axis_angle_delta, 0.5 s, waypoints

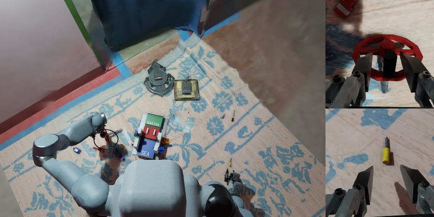R 149 -484 53, 68 -19 -71, -27 -96 1, 39. L 392 402 90, -6 10 -99, 89 45 -1, 37. Camera 48 -24 1555, 35 0 -94, 0 -100 0

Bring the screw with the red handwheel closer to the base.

right position: 0.0 0.0 0.0; rotation: 0.62 0.08 0.78 0.1; gripper: 3.9
left position: -0.1 0.8 -3.3; rotation: 0.93 -0.09 -0.35 0.7; gripper: 3.7
